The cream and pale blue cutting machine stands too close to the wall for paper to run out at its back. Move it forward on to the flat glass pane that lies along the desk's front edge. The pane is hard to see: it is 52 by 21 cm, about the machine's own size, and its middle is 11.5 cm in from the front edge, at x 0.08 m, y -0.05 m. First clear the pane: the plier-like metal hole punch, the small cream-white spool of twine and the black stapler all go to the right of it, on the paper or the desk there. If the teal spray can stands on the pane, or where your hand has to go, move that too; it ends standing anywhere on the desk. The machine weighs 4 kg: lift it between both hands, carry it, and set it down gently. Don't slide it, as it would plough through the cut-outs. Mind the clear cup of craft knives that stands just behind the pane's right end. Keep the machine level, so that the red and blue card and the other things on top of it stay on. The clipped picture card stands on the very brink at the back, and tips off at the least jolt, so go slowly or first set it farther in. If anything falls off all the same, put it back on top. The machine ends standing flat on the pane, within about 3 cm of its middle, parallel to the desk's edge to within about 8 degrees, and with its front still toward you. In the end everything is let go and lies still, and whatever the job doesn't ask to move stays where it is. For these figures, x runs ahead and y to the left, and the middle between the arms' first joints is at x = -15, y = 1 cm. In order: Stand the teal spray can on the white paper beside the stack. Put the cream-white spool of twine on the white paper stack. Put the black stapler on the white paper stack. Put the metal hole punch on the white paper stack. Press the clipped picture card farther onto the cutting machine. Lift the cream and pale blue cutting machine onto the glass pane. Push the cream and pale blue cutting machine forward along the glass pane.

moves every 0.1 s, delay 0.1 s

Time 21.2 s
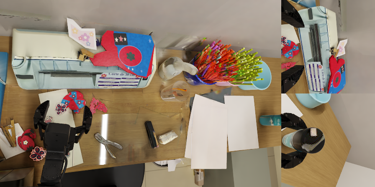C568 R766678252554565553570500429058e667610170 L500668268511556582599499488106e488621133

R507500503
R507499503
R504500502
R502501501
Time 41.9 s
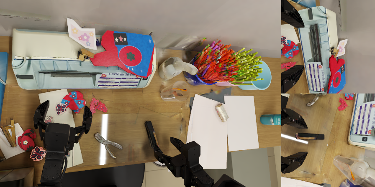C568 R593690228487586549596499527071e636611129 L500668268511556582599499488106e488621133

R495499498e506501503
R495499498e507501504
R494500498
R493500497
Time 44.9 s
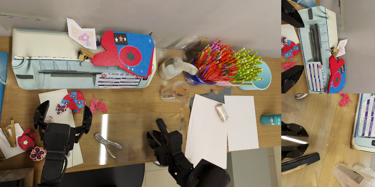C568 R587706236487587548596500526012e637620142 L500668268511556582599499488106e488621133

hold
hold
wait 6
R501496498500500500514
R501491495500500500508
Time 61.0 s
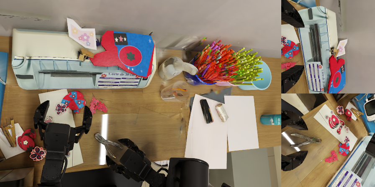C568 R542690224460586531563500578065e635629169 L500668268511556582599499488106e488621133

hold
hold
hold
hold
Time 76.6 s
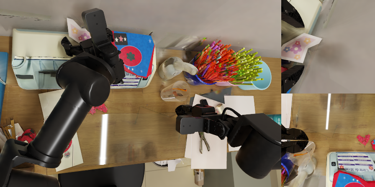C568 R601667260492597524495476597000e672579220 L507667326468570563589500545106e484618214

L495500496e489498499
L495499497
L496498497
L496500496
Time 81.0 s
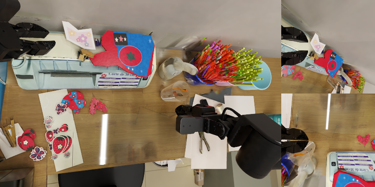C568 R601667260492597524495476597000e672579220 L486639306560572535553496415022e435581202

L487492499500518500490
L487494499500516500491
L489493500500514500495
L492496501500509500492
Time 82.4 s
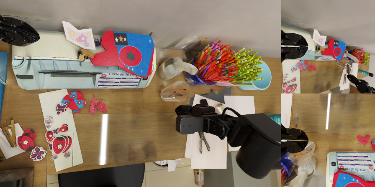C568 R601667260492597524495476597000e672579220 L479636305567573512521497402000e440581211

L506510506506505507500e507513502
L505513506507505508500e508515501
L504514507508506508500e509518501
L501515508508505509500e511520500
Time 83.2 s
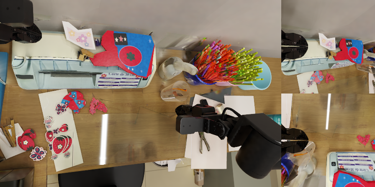C568 R601667260492597524495476597000e672579220 L478648311546586522506521402000e448595211

L481520502506500512500e512524490
L477520499505498512500e513523489
L475520497504497511500e512522487
L472522493502496510500e512521487
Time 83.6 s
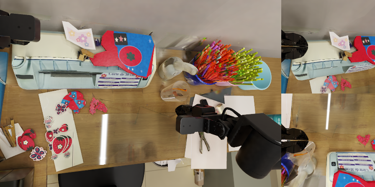C568 R601667260492597524495476597000e672579220 L469656312529591529501530405000e453604208

L471521490501496510500e511519487
L471519488501496509500e509517486
L473517488500496508500e508514487
L477515488499496507500e507511490
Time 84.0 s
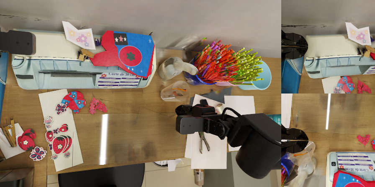C568 R601667260492597524495476597000e672579220 L457664308513594532502532405000e457611203

L484510490499497505500e505508492
L490506493500498503500e503505495
L495502497e501502497
hold
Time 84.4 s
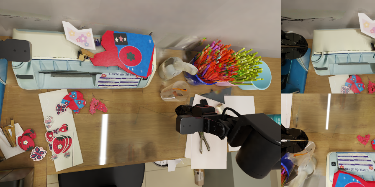C568 R601667260492597524495476597000e672579220 L451668305506595531503531405000e459614200

hold
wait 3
R498499503501500501500e500501500
R491497511502499502500e498503502
R482494523503499504500e494507505
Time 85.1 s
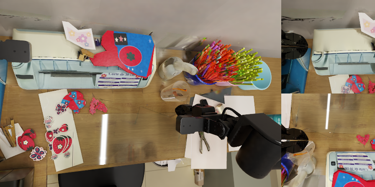C568 R601667262491597525495475597000e671580220 L451668305506595531503531405000e459614200

R472491532504498506500e489511508
R466487541506497508500e487514509
R462483546506496508500e484516510
R461480550506496508500e480519512
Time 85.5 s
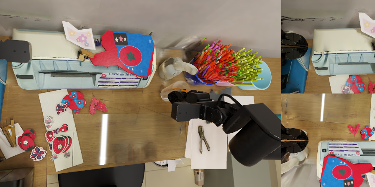C568 R589662276482593531494468594000e667584222 L451668305506595531503531405000e459614200

R461477551507496508500e477522511
R467477550507497506500e475524509
R473478547506498505500e473526508
R481482544504499503500e472526505
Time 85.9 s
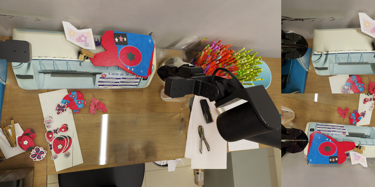C568 R575652297472588539491457590000e658592226 L451668305506595531503531405000e459614200

R491488539e471526503
R500496533500501499500e471526500
R509505526498503497500e472525498
R515514517495504496500e472524496
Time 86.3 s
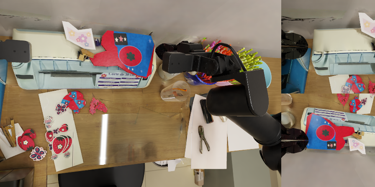C568 R573647312473586542491454588000e647602227 L451668305506595531503531405000e459614200

R520520509493505495500e474522494
R523525501491505494500e475519493
R522528494489505494500e477517493
R521528490489505495500e480514493
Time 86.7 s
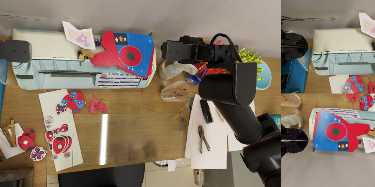C568 R582655316484592535492463593000e637610225 L451668305506595531503531405000e459614200

R517525489490504496500e484511494
R512520489492503497500e488508495
R506512492495502498500e493505497
R501505496e497503498
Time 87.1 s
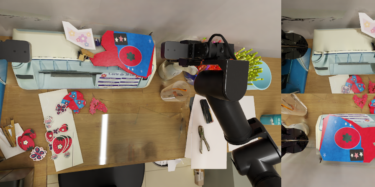C568 R589663313492597525495475597000e632614223 L451668305506595531503531405000e459614200

R499501499
R498501499
R498501499
R498501499
R498501499
hold
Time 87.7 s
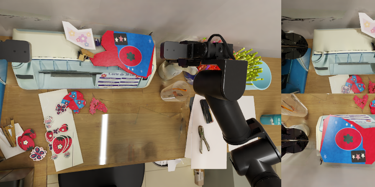C568 R589664312492597524495476597000e631615223 L451668305506595531503531405000e459614200

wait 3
R500502500 L500502501
R500505500 L500504501
R499511500 L501510501
R498515501 L502514503
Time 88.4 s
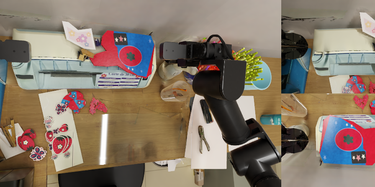C568 R589666312492597524495476597000e630615222 L450669305505595532504532405000e459614200

R497520500e503498501 L502518503
R497522501e503498501 L501519503
R501521502 L502519503
R500519501 L502517503
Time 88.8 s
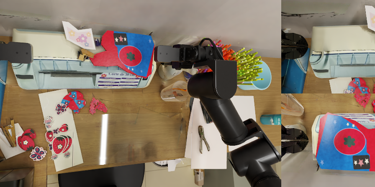C568 R588673312492597524495476597000e630615222 L450675306505595532503532405000e460614201

R497515500 L503512502
R498512500 L503509501
R498509500 L504508501
R497509500 L504507501
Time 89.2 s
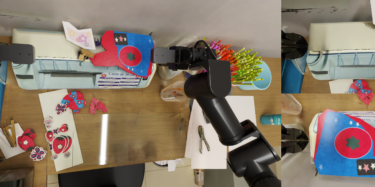C568 R587679313492597524495476597000e629615222 L451680307505595532504531405000e461614202

R497508500e503498502 L504506501
R498504500e505497502 L503503501
R501502501 L503503500
R500504502 L504504500
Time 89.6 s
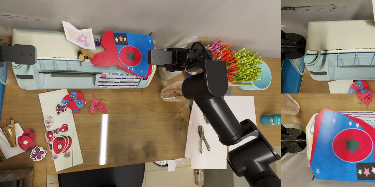C568 R586682312492597523495476597000e629615222 L451682307505595532504531405000e462615203

R499505501 L505505500
R498503500 L504504499
R497502501 L503504499
R499501501 L502503500
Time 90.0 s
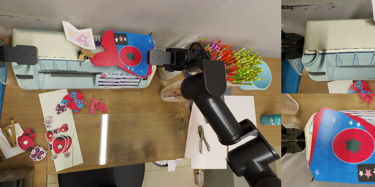C568 R586683313492597523495476597000e628615223 L452683307505595532503532405000e462615203

Re504498502 L502502500
L502501500
L502501500
L502501500
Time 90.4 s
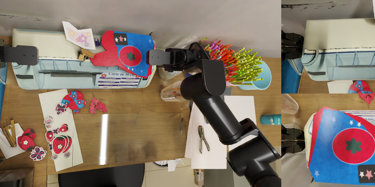C568 R586684313493597523495476597000e629615223 L452683307506595531503531405000e462615203

hold
hold
R496499500 L503500500
R494499500 L505500500
R493499500500499501500 L506500500500501499500
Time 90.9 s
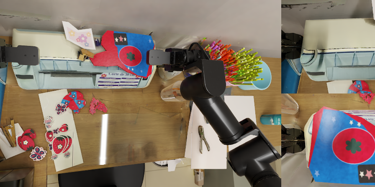C568 R586683313493597523495476597000e629615223 L453683307505595531503531405000e463615203

R491499500 L507501500
R490499499 L509501500
R489498499501498502500 L510501500
R489498499 L510501500
R489498499e501498503 L510501500
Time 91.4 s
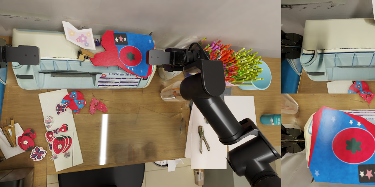C568 R586683313493597524496476597000e629615223 L453683307505595531504531405000e463615203

R489498499e501497503 L509501500
R489498499 L509501500
R489498499 L510501500
R489498499 L510501500
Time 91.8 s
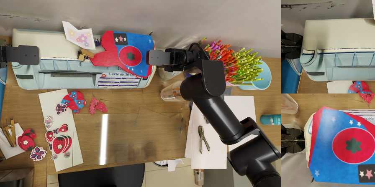C568 R586683313493597524496476597000e630614223 L453683307505595531504531405000e463615203

R489498499 L509501500
R489498499 L510501500
R489498499 L510501500
R489498499 L509501500
R489498499 L509501500
R489498499 L510501500
R489498499 L510501500
R484496499500497503500 L515500501500503497500
R478494499500497503500 L520500502500503497500
R472492499501496504500 L525498504501504496500
R466489499502495505500 L530497505502504496500
R460486499502494506500 L534495506503505495500
R455484499503493507500 L539494507503506494500
R453482499503493507500 L540493508503506493500
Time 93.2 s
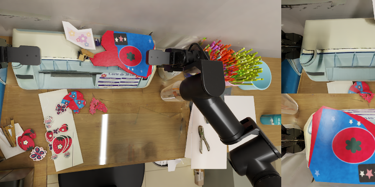C568 R586683313493597524497475597000e629614223 L453683307504595532504532405000e463616203

R451481499503493507500e493496507 L541491508503506493500
R451480500503492507500e494495508 L540490509504506493500
R451478501503492507500 L540489509504506494500
R451476502503492507500 L539487510504506494500
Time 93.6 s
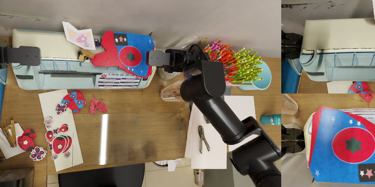C568 R586683312493597525497475597000e631613224 L453683307504595532504532405000e463616202

R451475502503492507500 L539484511504507494500
R452473499503493507500 L539481509504507493500
R452471495503493507500 L538477508505506493500
R452470489503492506500 L537474503505506493500
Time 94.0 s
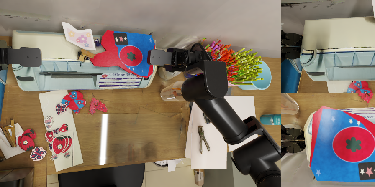C568 R586681312493596525497474597000e632613224 L453682305503595531504531405000e463617201

R453471484502492506500 L536473498505506494500
R454473476502493506500 L535475489505506494500
R455475470502493506500 L534477484505506494500
R456479466502493506500 L533481479504506493500
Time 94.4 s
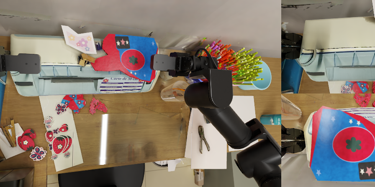C568 R586675306493596526497474596000e637614220 L453678299503595531504531405000e462619193

R457482463502493506500 L533483476504507493500
R458485462501493506500 L533486475504507494500
R459487461501493506500e503505490 L533488474504506494500
R461488462501493506500 L534489473503506494500
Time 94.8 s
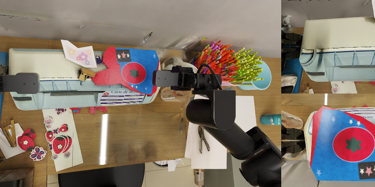C568 R587674293492596526498474597000e643616214 L454676286503595532504531405000e460621180

R464488462502493506500 L536489473503506494500
R469487462502494505500 L540489474504507494500
R473488462501494505500 L543490473504507493500
R478489462501494506500 L548490473504506493500
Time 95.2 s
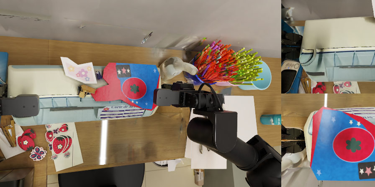C568 R587674279492596526497474596000e648617207 L454676272503595531504531405000e460621167

R485489462501494505500 L554489473503506493500
R489489463501495505500 L558489474503506493500
R500500500500500500500 L500500500500500500500
R500500500500500500500 L500500500500500500500
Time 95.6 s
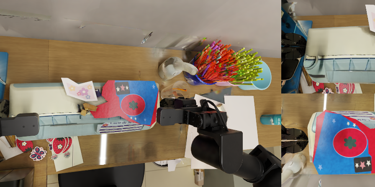C568 R588674268490596525496475597000e653617200 L455676263502595532505531405000e462621157

R489495497501498502500 L493498508
R490496498 L499498502
R491497500 L499499502e499500502
R491497499
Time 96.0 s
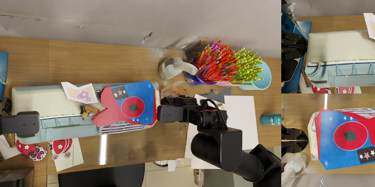C568 R589674269490596525496474597000e653617201 L455675264503595532505532405000e462621158

R492497499
R492498499
R492498499
R492498499
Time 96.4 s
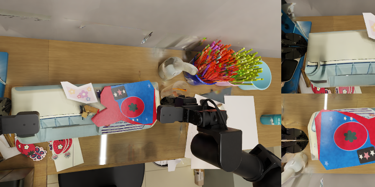C568 R588674269490596525496474597000e653617201 L455675264503595532504532405000e462621158

R492498499
R492498499
R492498499
R493498499
R493498499
R492498499
R493498499
R493498499
R493498499
R493497499
R493497499
R493498499
R493498499
R493497499
R493497499
R493498499
R493498499
R493497499
R493497499
R493497499
R493497499
R493497499
R493497499
R493497499
R493497499
R493497499
R493497499
R493497499
R493497499
R493497499
R493497499
R493497499
R493497499
R493497499
R493497499
R493497499
R493497499
R493497499
R493497499
R493497499
R493497499
R493497499
R493497499
R493497499
R493497499
R493497499
R493497499
R493497499
R493497500
R493497500
R493497499
R493497499
R493497499
R493497499
R493497499
R493497499
R493497499
R493497500
R493497500
R493497499
R493497499
R493497499
R493497499
R493497499
R493497499
R493497499
R493497499
R493497499
R493497499
R494498500 L498501500
R496498500 L497501499
R497501499 L495503497
R499503499500497501500 L495505495
R499508499499497500500 L496509492499499499500
R499512498 L499510492
